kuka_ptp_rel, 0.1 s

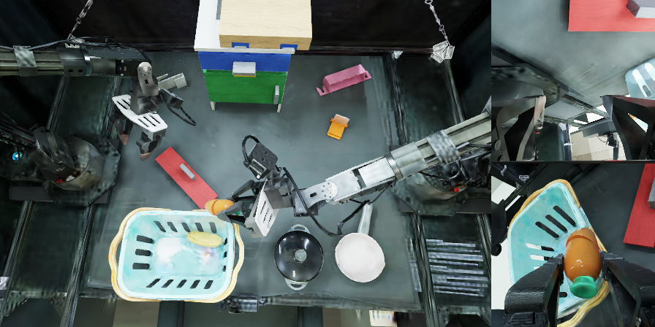R joints 19 5 23 -87 16 135, -130 54 187, -2 88 -48, 79 -28 -55, 34. L joints 29 -8 38 -18 87 -15, 23 291 120, -50 25 -83, -62 -77 14, 63. Camera -244 3 777, 34 2 -94, 3 -100 -1

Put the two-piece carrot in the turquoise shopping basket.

R: PTP_REL {A1 2.44, A2 2.09, A3 -2.53, A4 -0.67, A5 3.97, A6 -1.35}
R: GRIP(0.0)
L: GRIP(63.7)
